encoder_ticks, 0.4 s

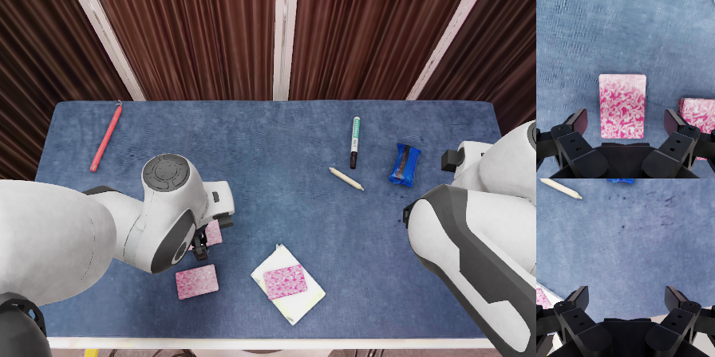R joints -7 -20 -2 -155 -1 135 -43, 382 -309 202, 0 0 -100, -18 -98 0, 85. L joints 2 14 -13 -150 11 163 8, 419 152 36, 0 1 -100, -96 -27 0, 85. Camera 181 -1 884, 40 0 -91, 1 -100 1
1972,1824,2026,285,2040,3585,1560,85,2067,2204,1903,344,2172,3901,2136,85

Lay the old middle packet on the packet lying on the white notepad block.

1972,1824,2026,285,2040,3585,1560,85,2064,2241,1916,357,2194,3922,2135,85
